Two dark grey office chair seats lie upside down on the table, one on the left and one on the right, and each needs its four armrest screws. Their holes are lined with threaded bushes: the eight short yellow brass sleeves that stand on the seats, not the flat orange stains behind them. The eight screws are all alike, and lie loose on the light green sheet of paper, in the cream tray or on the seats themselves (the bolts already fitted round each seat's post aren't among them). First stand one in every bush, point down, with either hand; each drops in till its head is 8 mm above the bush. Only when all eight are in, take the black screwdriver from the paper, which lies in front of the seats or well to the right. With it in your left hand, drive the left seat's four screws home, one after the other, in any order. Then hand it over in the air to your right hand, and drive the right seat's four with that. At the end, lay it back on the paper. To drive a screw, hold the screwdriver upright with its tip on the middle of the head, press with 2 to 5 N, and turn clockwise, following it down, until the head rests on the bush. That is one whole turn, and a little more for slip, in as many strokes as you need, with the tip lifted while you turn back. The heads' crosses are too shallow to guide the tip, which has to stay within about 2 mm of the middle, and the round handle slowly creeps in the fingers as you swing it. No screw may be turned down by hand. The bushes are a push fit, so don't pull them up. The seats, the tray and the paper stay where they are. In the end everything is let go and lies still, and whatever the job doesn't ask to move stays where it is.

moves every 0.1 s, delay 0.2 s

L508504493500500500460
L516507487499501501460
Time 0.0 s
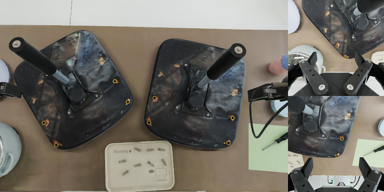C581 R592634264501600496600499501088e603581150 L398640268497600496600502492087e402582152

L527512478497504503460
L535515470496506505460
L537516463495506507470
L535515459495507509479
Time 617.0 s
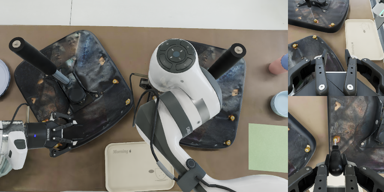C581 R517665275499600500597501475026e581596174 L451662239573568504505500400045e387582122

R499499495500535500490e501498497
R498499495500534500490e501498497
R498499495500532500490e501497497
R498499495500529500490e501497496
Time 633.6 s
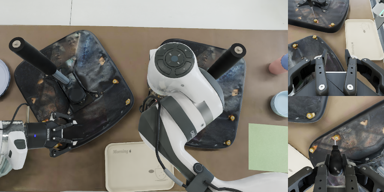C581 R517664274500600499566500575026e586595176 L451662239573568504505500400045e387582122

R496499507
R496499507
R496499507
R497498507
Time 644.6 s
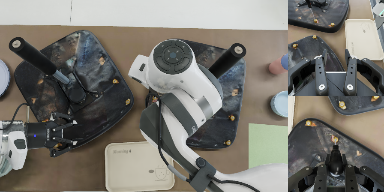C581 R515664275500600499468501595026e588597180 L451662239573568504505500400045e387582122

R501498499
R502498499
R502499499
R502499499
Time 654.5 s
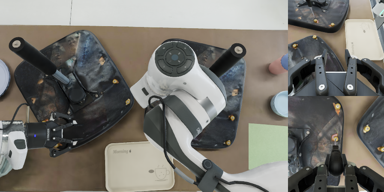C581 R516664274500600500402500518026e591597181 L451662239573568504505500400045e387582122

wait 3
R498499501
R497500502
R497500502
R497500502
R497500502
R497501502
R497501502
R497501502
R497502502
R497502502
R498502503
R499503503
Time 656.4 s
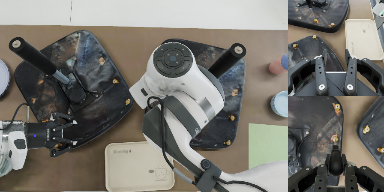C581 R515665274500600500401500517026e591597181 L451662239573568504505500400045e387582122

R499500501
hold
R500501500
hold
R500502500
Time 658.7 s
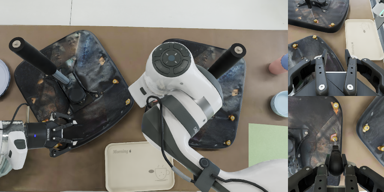C581 R515665275501600500402501521026e591598182 L451662239573568504505500400045e387582122

R501501500499530500490e500501501
R501501499499533500490e500501501
R501501499499535500490e500501501
R501501499499535500490e500501501
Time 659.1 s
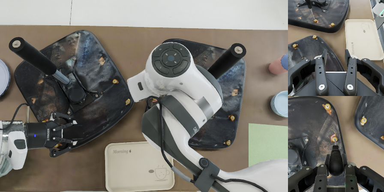C581 R515665275501600500412501547026e591598182 L451662239573568504505500400045e387582122

R500501499499533500490e500501501
R500501499499529500490e500501501
R500501499499523500490e500501501
R500501499499516500490e500501501
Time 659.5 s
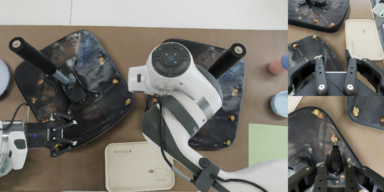C581 R515665275501600500434501575026e591598182 L451662239573568504505500400045e387582122

R500501499499509500490e500501501
R500501499499504500490
hold
hold
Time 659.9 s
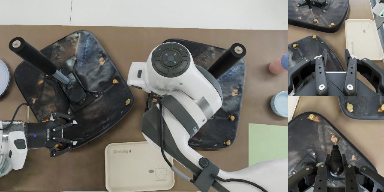C581 R515665275501600500447500585026e591598182 L451662239573568504505500400045e387582122

hold
R500500499499502500490e500501501
R500500499499506500490e500501501
R500500499499513500490e500501501
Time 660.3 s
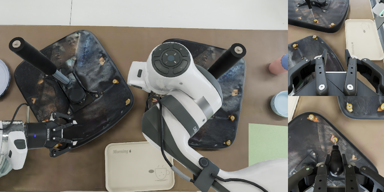C581 R515665275500600500448500585026e591598182 L451662239573568504505500400045e387582122

R501500499499520500490e500500501
R501500499499526500490e500500500
R501500498499530500490e500500500
R501500498499533500490e500500500
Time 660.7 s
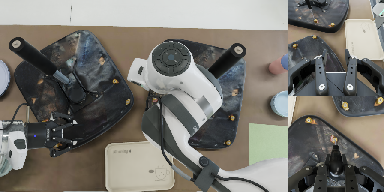C581 R515665275500600500461500592026e591598182 L451662239573568504505500400045e387582122

R501500498499534500490e500500500
R501500498499534500490e501500500
R501500498499532500490e501500500
R501500498499529500490e501500500
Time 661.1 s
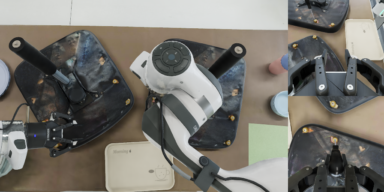C581 R515665276500600500495500600026e591598182 L451662239573568504505500400045e387582122

R502500499499523500490e501500500
R502500499499516500490e501500500
R502500499499509500490e501500500
R502499499499504500490
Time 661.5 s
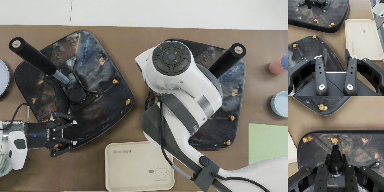C581 R515665276500600500524500597026e591599182 L451662239573568504505500400045e387582122

R502499498
R502498498
R502497498
R502497498
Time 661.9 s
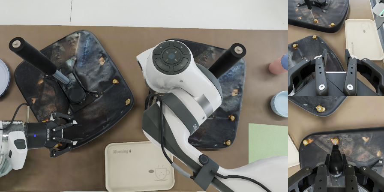C581 R515666276500600499529501596026e591599183 L451662239573568504505500400045e387582122

R502497498
R502498498
R502498498
R501498498
R501498498
R501498498
R501498499
R501498499
R501498499
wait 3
R500495499
R500492499
R499492499
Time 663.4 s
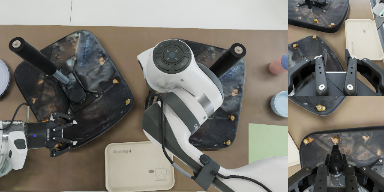C581 R516665275500600498529501596026e591599183 L451662239573568504505500400045e387582122

R498493500
R498496500
R498499501
R498500501
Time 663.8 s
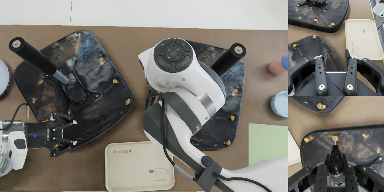C581 R517664275501600498530502596026e591599182 L451662239573568504505500400045e387582122

R499501501
R498501501
R496502500
R496502500
R496502500
R496502500
R496503500
R497503501
R497503501
R497503501
R497503501
R498503501
R499502501
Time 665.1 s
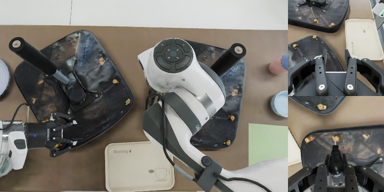C581 R516664275500600498529502596026e591598182 L451662239573568504505500400045e387582122

R500502501
hold
hold
hold
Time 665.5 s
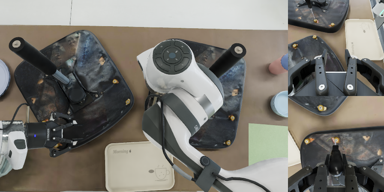C581 R515665275500600499529501596026e591598182 L451662239573568504505500400045e387582122

R502501501
R502501501
R502501501
R502501501
hold
R500501500
hold
R500501500
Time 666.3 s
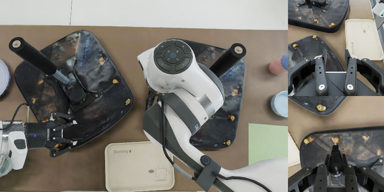C581 R516665275500600499529501596026e591598182 L451662239573568504505500400045e387582122

R500501500
hold
hold
hold
hold
hold
hold
hold
hold
hold
R500501500
hold
hold
hold
R500502500
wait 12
R501502500
R501502500
R501502500
R501502500
R501502500
R501502500
hold
hold
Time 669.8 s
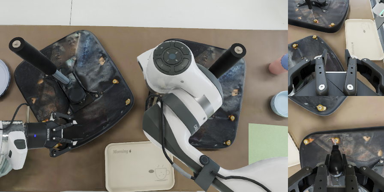C581 R516666275500600499529501596026e591598182 L451662239573568504505500400045e387582122

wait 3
R501490500
R501480500
R501479500
R501479500
R500480500
R500481499
R499482499
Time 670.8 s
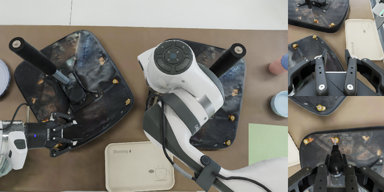C581 R516665275500600499529501596026e591598182 L451662239573568504505500400045e387582122

R499483499
R499483499
R498485499
R497490499
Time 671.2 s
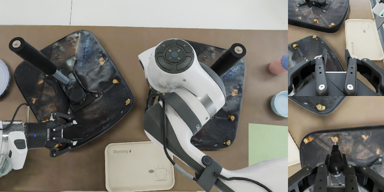C581 R516664276500600499529501596026e591598182 L451662239573568504505500400045e387582122

R496496499
R497501499
R498503500
R500503501
